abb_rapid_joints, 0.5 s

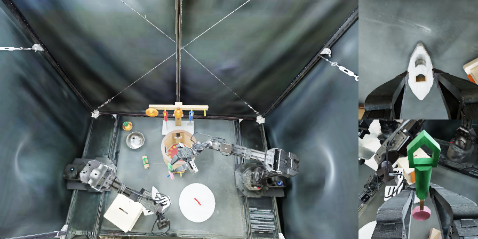R joints -17 -6 13 66 48 -77, -13 15 335, -47 79 -40, 86 51 -1, 18. L joints -24 22 10 5 61 38, -149 91 39, 10 3 -99, -41 91 -1, 34. Camera -204 -17 1252, 44 0 -90, 3 -100 1
T_ROB_R: MoveAbsJ [-16.6,-6.0,12.8,65.6,47.6,-77.4], vmax, fine, tool0;
T_ROB_R: g_MoveTo 17.6;
T_ROB_L: MoveAbsJ [-24.4,21.8,9.5,5.0,61.1,38.0], vmax, fine, tool0;
T_ROB_L: g_MoveTo 33.9;

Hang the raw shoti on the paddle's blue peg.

T_ROB_R: g_MoveTo 0.0;
T_ROB_L: MoveAbsJ [-24.7,23.6,11.2,3.7,58.1,37.9], vmax, fine, tool0;
T_ROB_L: g_MoveTo 33.5;
